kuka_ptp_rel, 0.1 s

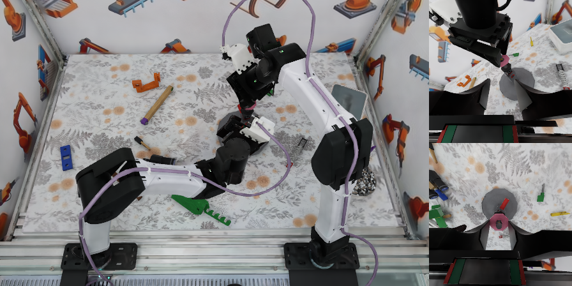R joints 24 113 112 -61 -11 -20, 408 -108 187, 34 35 -87, 72 -69 1, 46. L joints -66 109 63 41 -48 22, 325 -87 184, 95 -29 -7, -29 -87 -41, 59. Camera -177 -3 948, 50 -1 -87, 0 -100 1

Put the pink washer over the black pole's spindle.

R: PTP_REL {A1 0.00, A2 0.06, A3 0.11, A4 -0.05, A5 0.00, A6 0.00}
R: GRIP(0.1)
L: GRIP(59.9)
